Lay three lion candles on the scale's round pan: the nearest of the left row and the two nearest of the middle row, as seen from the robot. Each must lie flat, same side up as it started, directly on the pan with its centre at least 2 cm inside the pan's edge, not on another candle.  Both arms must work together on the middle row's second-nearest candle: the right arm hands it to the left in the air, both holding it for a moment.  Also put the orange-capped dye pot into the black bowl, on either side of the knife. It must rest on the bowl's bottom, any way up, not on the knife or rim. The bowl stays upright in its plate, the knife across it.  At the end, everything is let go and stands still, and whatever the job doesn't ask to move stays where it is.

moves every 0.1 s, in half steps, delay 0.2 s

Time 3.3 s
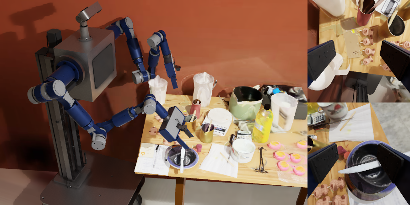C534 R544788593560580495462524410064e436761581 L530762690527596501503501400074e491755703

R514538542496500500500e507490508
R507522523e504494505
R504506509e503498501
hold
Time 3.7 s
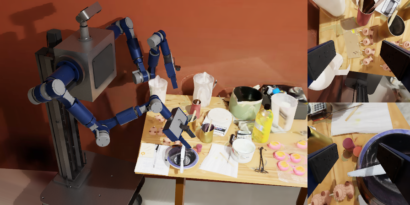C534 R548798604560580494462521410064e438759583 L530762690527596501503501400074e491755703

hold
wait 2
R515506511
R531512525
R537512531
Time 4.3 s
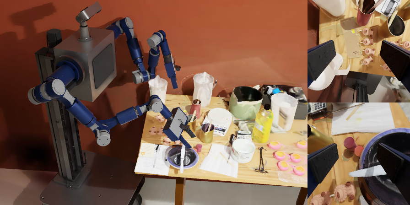C534 R549799605560580493463521410064e438758583 L530762690527596501503501400074e491755703

R540512532
R534516528
R527520522
R514530510
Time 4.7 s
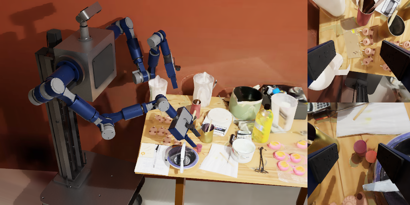C534 R557802611560580493463521410064e443752588 L530762690527596501503501400074e491755703

R503532503
R500526500
R500518500
R500514500
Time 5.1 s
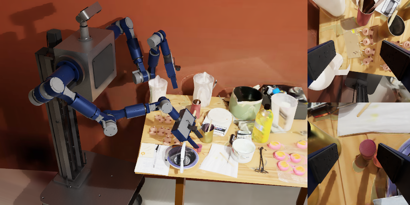C534 R560807613561579494463521410064e445749590 L530762690527596501503501400074e491755703

R500514500
R507508491
R515504482
R517502477
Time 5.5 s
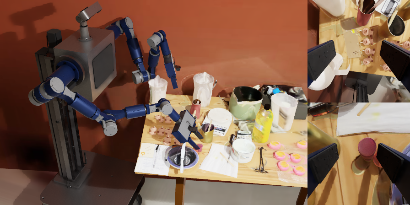C534 R561808613562578494464521409063e446749590 L530762690527596501503501400074e491755703

R516504475
R516504475
R517502477
R517504477
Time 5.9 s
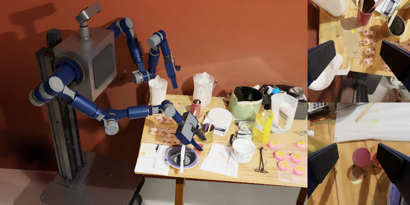C534 R565808609562578494464522409063e448746588 L530762690527596501503501400074e491755703

R517504477
R507484485
R500464494
R493470494496488501500
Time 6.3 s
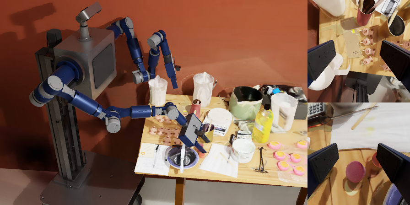C534 R568808605561579494463522409062e451742587 L530762690527596501503501400074e491755703

R493478492492478501500
R490484485490474502500
R486490486491470504500
R486488484491468504500
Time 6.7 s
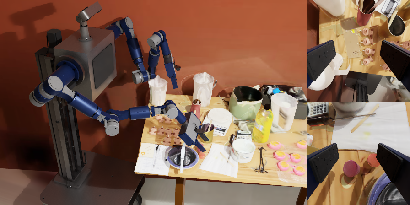C534 R566803603561580497473517405062e450745583 L530762690527596501503501400074e491755703

R486490484490466502500
R485490482490468502500
R485488482489468504500
R487488483489468504500
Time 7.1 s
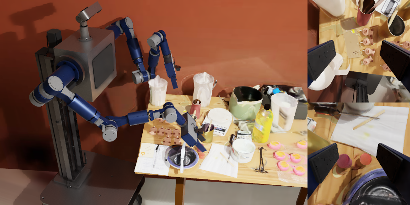C534 R563801601559581506497509400062e449747575 L530762690527596501503501400074e491755703

R488488485490470502500
R489492489492476501476
R492494490494482502476
R496496495498490501490
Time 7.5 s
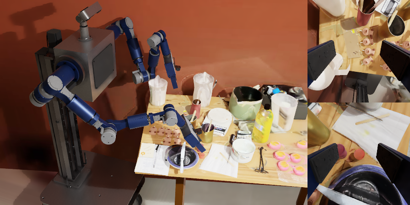C534 R560799598555583512520501402055e449747569 L530762690527596501503501400074e491755703

hold
hold
hold
hold
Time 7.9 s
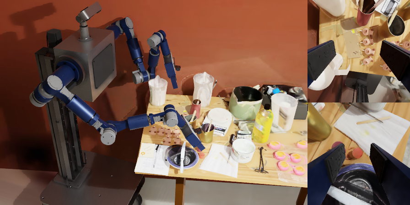C534 R560798597554583514526500403040e449746567 L530762690527596501503501400074e491755703

R514514503499504498500
R528528507500508496500
R531536508502508495500
R528538507500506496500
R514536503
R503532503
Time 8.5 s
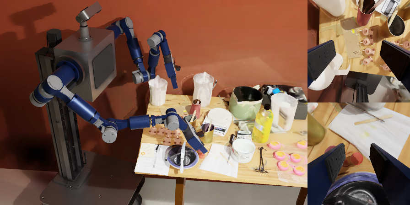C534 R564805598556582512522500402039e450745570 L530762690527596501503501400074e491755703

R500528500
R500526500
R500526500
R500526500
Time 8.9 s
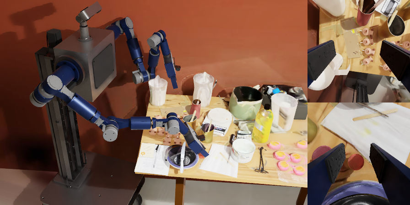C534 R566811598557581512521499402039e451744572 L530762690527596501503501400074e491755703

R500514500500500500481
R500504500500500500481
R500500500500500500492
R500498500500500500493
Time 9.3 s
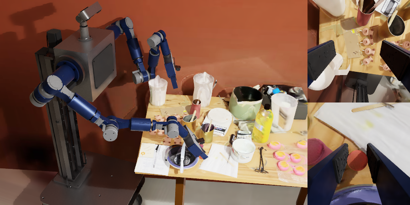C534 R566815598557582512521499402028e451744572 L530762690527596501503501400074e491755703

R500500500500500500493
hold
R500480500
R500458500
R499446498
R494442496500502500490
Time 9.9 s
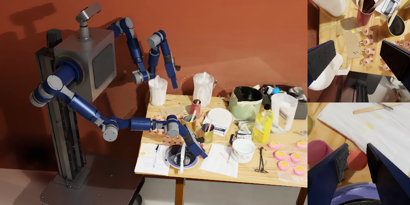C534 R566812599557582512521500402028e450745572 L530762690527596501503501400074e491755703

R468446484500516500490
R445450474500526500490
R433456470500528500490
R432456466500530500490
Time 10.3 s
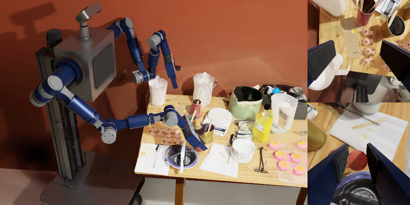C534 R562799596558581508513500401028e448748569 L530762690527596501503501400074e491755703

R443466472498524501490
R458474479498518501490
R479488491500510500490
R495498498
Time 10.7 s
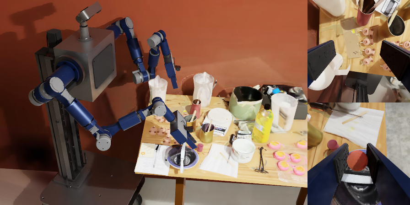C534 R549791590558581496493500400028e442755567 L530762690527596501503501400074e491755703

hold
hold
hold
R501520497
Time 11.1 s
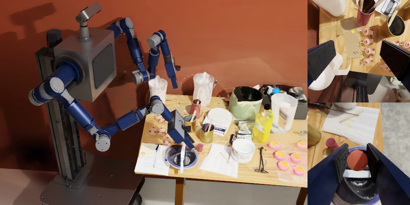C534 R547790589558581494490500400028e441756567 L530762690527596501503501400074e491755703

R504540492
R503554490
R503558490
R500552494
R499542498
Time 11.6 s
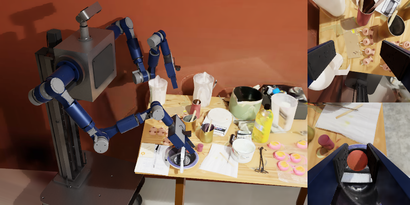C534 R548798588558581495490500400028e439758566 L530762690527596501503501400074e491755703

R496534500
R494532500
R494526500
R494520500
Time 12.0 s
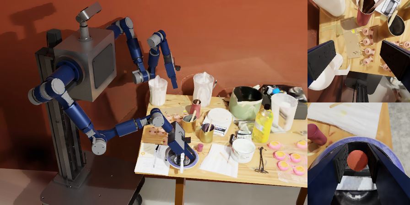C534 R548807588558581495490500400028e436760566 L530762690527596501503501400074e491755703

R496510500500500500514
R498502501500500500508
hold
hold
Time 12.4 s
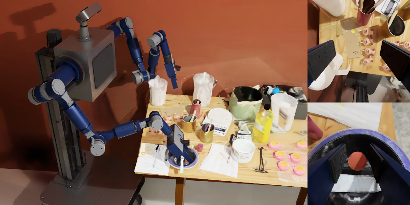C534 R547810588558581494491500400036e435762566 L530762690527596501503501400074e491755703

hold
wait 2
R506482500
R512462498
R495454491499490498500
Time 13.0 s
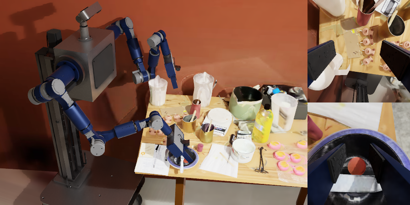C534 R547810587558581494490500400036e435762566 L530762690527596501503501400074e491755703

R475452486499482498500
R454460474500474500510
R446460475501468497510
R440464471501468497500
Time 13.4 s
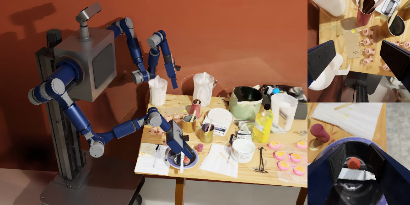C534 R544800586559581500500499400039e434761560 L530762690527596501503501400074e491755703

R440462471501466497500
R440462471501466497500
R441462473501468497500
R441462473501468497500
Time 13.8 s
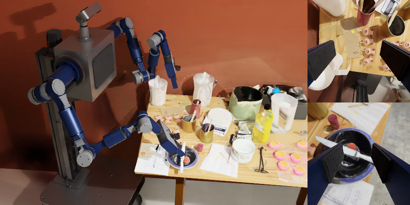C534 R532792581559579516526500403045e426761544 L530762690527596501503501400074e491755703

R440462471501466497500
R441462473501468497500
R443464474501470497500
R456472480501476497500
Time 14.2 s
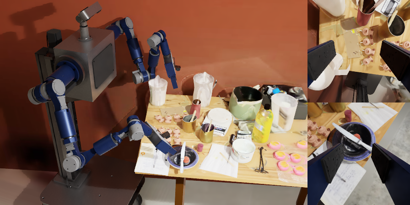C534 R519783576554578531549500413045e418758530 L530762690527596501503501400074e491755703

R468480484500482500500
R483490494500490500500
R495498498
hold
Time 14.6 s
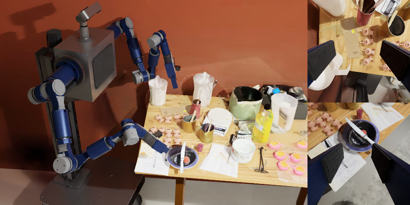C534 R511778573549577540563500422045e413754522 L530762690527596501503501400074e491755703

hold
hold
L501510497e494506502
L499538492503494497500e474528512
L493576486507488495500e447554524
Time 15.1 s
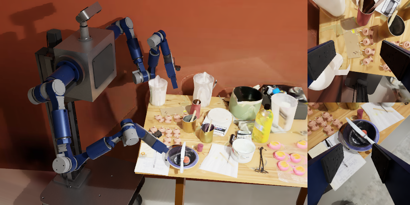C534 R510778572549577540563500422045e413754522 L530763690527596501503500400074e490756703

L482606479508488493500e422572536
L465622475505490490500e401576543
L448626470502494489500e386572549
L432618466501498491500e384558550
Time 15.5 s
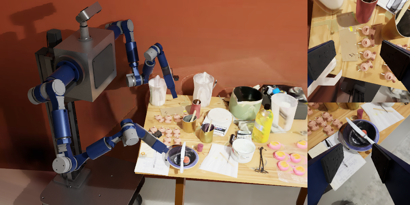C534 R510778572549577540563500422045e413754522 L528779686532594507511503401074e478766708

L425598464497502493500e393542546
L432572468496504495500e413528537
L454544481497502497500e445514523
L480516492e478504510
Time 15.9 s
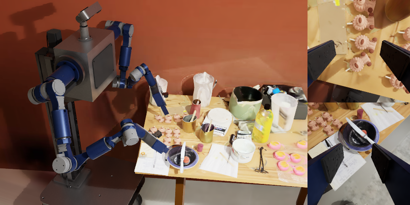C534 R510778572549577540563500422045e413754522 L514801678539592506513501401074e457777717

L496504500
hold
hold
hold
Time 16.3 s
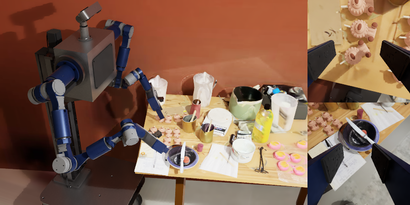C534 R510778572549577540563500422045e413754522 L510805677540592505512500401074e451779720

L498510501
L496522501
L497528503
L498530501e472502506
L500518500e471498496
L498516501
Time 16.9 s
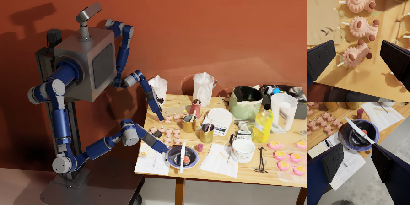C534 R510778572549577540563500422045e413754522 L510809677540591505512500401074e450780722

L498522501
L498516501500500500477
L500504500500500500477
L500500500500500500490
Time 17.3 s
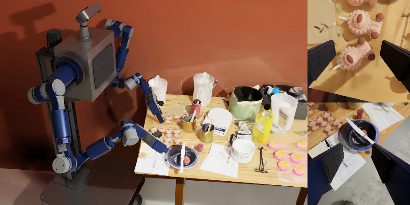C534 R510778572549577540563500422045e413754522 L510813677540591505512500401067e446780723

L500500500500500500492
L500500500500500500492
L500500500500500500492
L500478500
L502456499
L525436499e520484452
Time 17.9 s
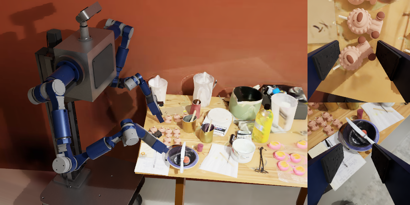C534 R510778572549577540563500422045e413754522 L510813677540592505512500401059e446779722

L550424503e538476441
L569426502
L578430503
L582430503
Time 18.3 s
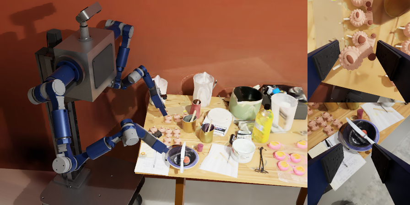C534 R510778572549577540563500422045e413754522 L517800678540592505512500401059e452776714

L582430503
L583430505
L585430505
L585430505
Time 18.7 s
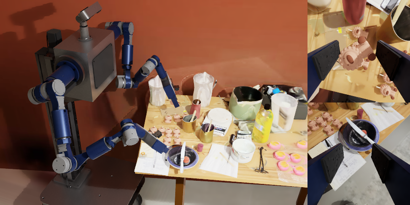C534 R510778572549577540563500422045e413754522 L531788679540592505512500401059e466770706

L582428503
L581430504
L579432505
L563446504
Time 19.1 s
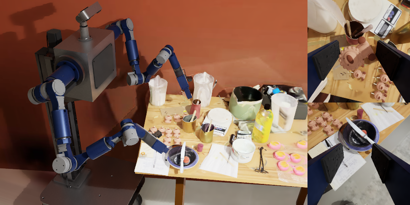C534 R510778572549577540563500422045e413754522 L551772680540592505512500401059e484757700

L548458503
L524478502
L506492500
hold
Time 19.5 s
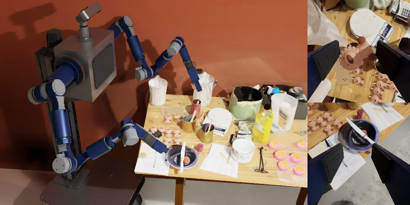C534 R510778572549577540563500422045e413754522 L562762681540592505513500401059e495748699

hold
L506502500e502498499
L523506500502498499490e507494502
L545514500506498498490e512490504
L562520500505500496490e517486506
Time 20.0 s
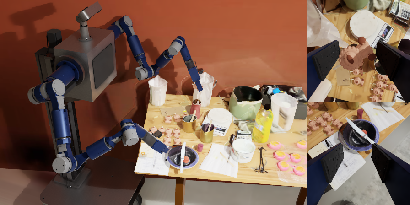C534 R510778572549577540563500422045e413754522 L564762681540592505513500401059e496746699

L577528501505500496490e521484509
L587538504506500498490e525478510
L589544505506502498490e528474511
L588552508e528474513
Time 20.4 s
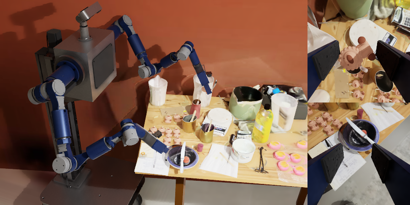C534 R510778572549577540563500422045e413754522 L578768681542590509513504401059e499744700

L583560510500502500490e528472513
L572562509498504501490e526472514
L560562507496504501490e525472514
L549560505494502502490e524472512
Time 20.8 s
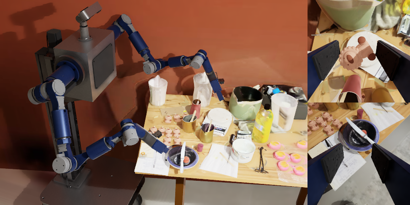C534 R510778572549577540563500422045e413754522 L596780682542590510511506401059e505738703

L537554503493502503490e521472511
L528546500494502502490e518476508
L519534499496502501490e514482508
L510518498e508488504
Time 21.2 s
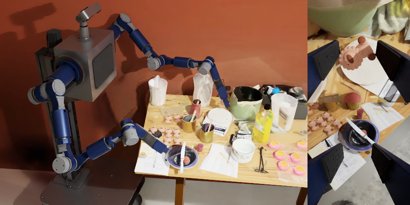C534 R510778572549577540563500422045e413754522 L605793683541591505509502400059e509734705

L504504500e503494501
hold
hold
hold
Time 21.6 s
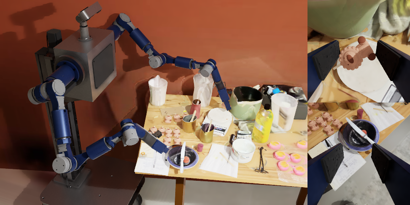C534 R510778572549577540563500422045e413754522 L607796683540591504508501400059e511731706

hold
L497512499
L497524497
L499516498
L498520501
L500524500
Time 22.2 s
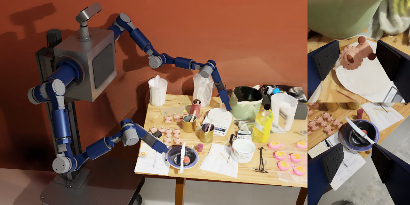C534 R510778572549577540563500422045e413754522 L607798683541591504508501400059e510732706

L500518500
L500518500
L500524500
L500516500498500501514
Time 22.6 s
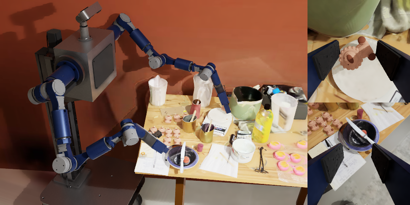C534 R510778572549577540563500422045e413754522 L607802683541591504508501400059e510733706

L500504500498500501506
hold
hold
hold
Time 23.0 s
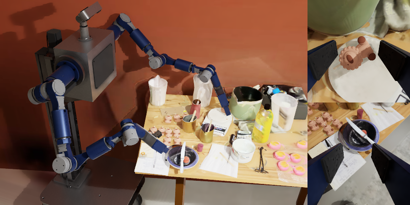C534 R510778572549577540563500422045e413754522 L607805683540591503508500400066e510733707

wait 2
L500484500
L500466500
L500452500
L499442498
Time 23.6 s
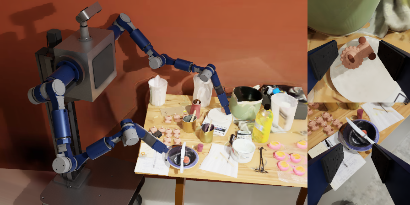C534 R510778572549577540563500422045e413754522 L607803683540592503508500400065e510733707

L496422500
L493406498
L470408494500498500500
L446416492501496502500
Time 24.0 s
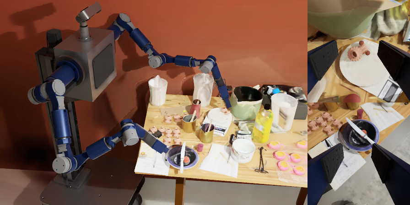C534 R510778572549577540563500422045e413754522 L606789683540592503508500400065e510731704

L425432488500496504507
L414444487500496504507
L412450486
L412450486499496503500e461518470
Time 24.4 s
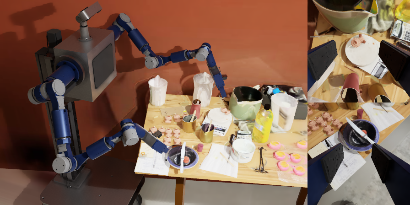C534 R510778572549577540563500422045e413754522 L595771682539592504511500401070e505731698

L410448487
L412448488499496503500
L415450489500496504500
L417450488501496504500
